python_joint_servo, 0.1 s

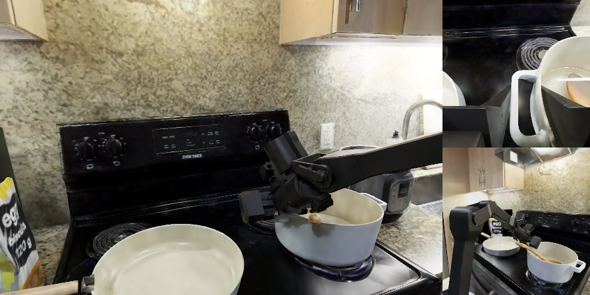R joints 13 103 76 -15 19 17, 496 61 103, 76 -15 -63, -20 -98 -1, 32. Camera 10 430 417, 87 -43 -26, -45 -89 -2
arm.servo_j([0.234, 1.798, 1.329, -0.261, 0.332, 0.294])
arm.gripper.move(0.032)

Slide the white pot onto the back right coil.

arm.servo_j([0.218, 1.833, 1.386, -0.242, 0.286, 0.242])
arm.gripper.move(0.000)
